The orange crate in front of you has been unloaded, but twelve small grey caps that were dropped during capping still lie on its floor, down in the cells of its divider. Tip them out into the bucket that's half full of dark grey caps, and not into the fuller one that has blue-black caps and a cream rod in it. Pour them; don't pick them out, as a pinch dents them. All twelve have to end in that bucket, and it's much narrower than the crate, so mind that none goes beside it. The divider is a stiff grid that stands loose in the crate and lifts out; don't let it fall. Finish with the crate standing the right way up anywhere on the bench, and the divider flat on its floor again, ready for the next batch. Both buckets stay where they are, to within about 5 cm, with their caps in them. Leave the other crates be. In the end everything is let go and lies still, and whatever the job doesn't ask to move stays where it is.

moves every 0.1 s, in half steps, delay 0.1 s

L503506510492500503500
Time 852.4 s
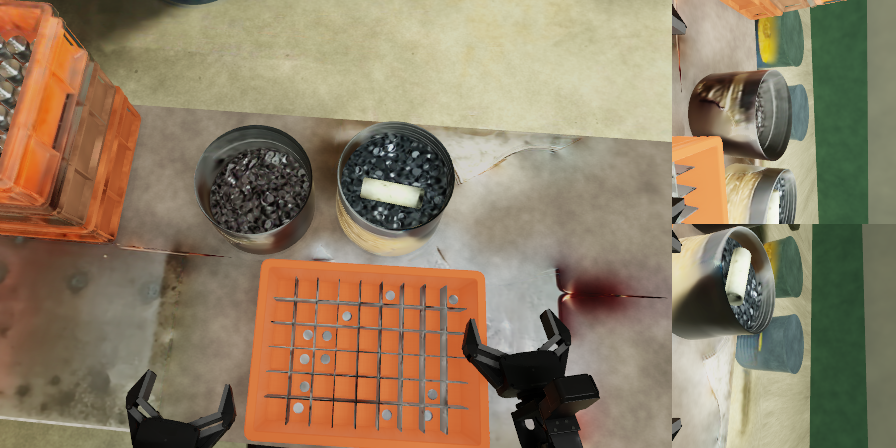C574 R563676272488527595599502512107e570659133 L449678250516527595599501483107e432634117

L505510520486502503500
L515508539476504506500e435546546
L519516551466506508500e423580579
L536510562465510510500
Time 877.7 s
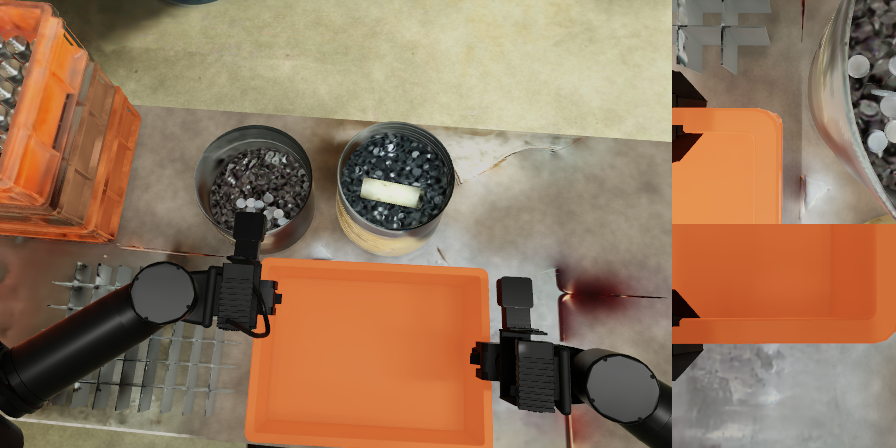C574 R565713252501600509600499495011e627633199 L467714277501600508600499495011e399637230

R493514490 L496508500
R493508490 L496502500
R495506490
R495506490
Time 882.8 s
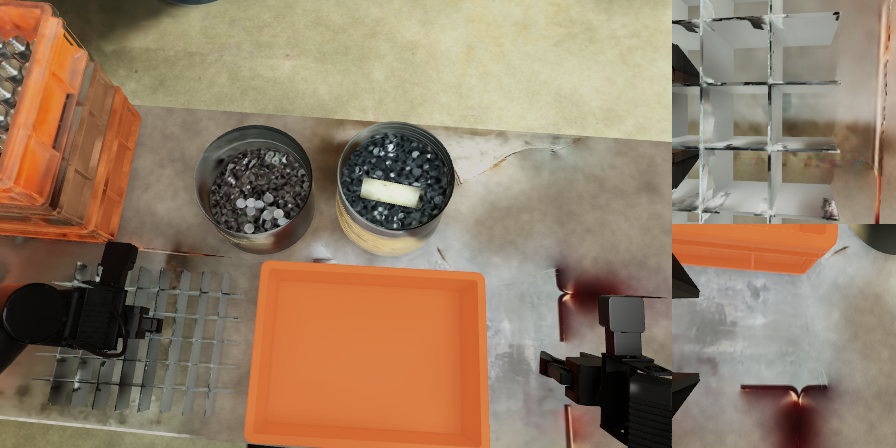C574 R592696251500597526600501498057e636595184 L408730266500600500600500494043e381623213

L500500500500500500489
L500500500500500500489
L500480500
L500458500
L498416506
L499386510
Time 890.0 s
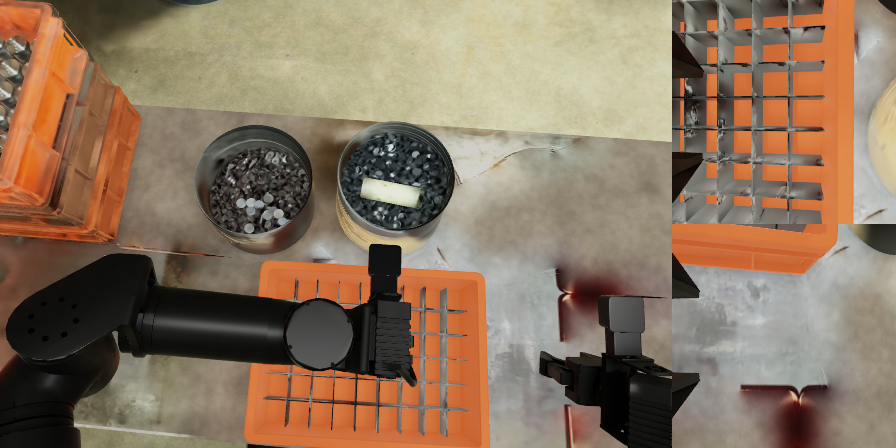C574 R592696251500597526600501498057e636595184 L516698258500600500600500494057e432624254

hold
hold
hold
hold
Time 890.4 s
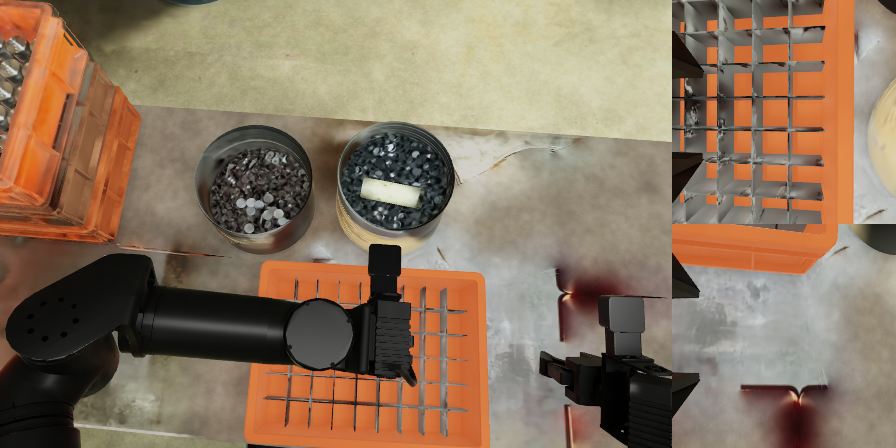C574 R592696251500597526600501498057e636595184 L516698258500600500600500494057e432624254

hold
hold
hold
hold
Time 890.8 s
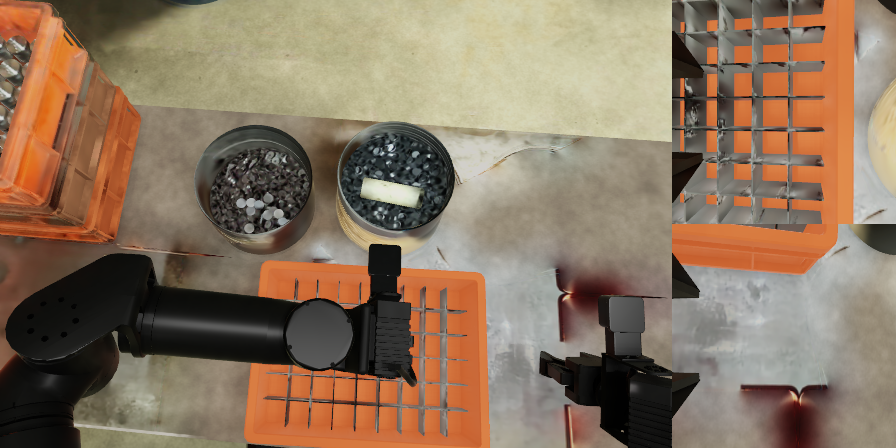C574 R592696251500597526600501498057e636595184 L516698258500600500600500494057e432624254

done
